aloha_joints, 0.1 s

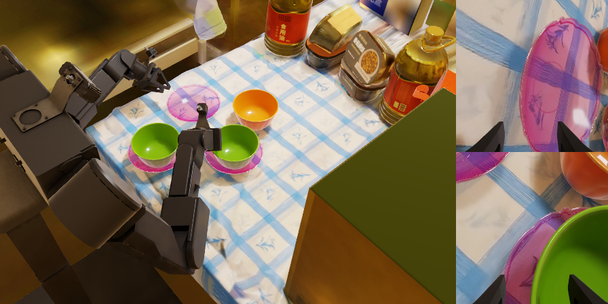R joints -22 1 44 -84 -1 -3 58, 465 72 71, 63 31 -71, 63 -74 24, 45. L joints 16 -20 17 75 57 4 -75, 478 358 70, 56 -49 -67, 25 -67 69, 40. Camera -105 -686 1169, 40 49 -77, 77 -63 1
[0.281, -0.345, 0.297, 1.310, 1.003, 0.064, -1.306, 0.40, -0.379, 0.010, 0.774, -1.469, -0.020, -0.044, 1.004, 0.45]

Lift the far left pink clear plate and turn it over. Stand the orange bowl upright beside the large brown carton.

[0.281, -0.345, 0.297, 1.310, 1.003, 0.064, -1.306, 0.39, -0.378, 0.010, 0.774, -1.477, -0.019, -0.046, 1.008, 0.45]
